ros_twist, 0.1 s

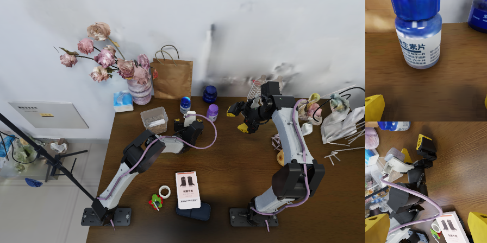R 340 -222 249, 27 55 -79, -41 -68 -61, 73. L 472 -37 37, 92 0 -40, -1 -100 -1, 94. Camera -141 16 977, 54 -2 -84, 0 -100 3

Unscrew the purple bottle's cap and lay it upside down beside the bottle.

right_twist: {linear: {x: 0.006, y: 0.088, z: -0.031}, angular: {x: 0.46, y: 0.47, z: -0.18}}
right_gripper: {position: 0.072}
left_twist: {linear: {x: -0.040, y: -0.057, z: 0.014}, angular: {x: -0.01, y: -0.14, z: -0.66}}
left_gripper: {position: 0.094}
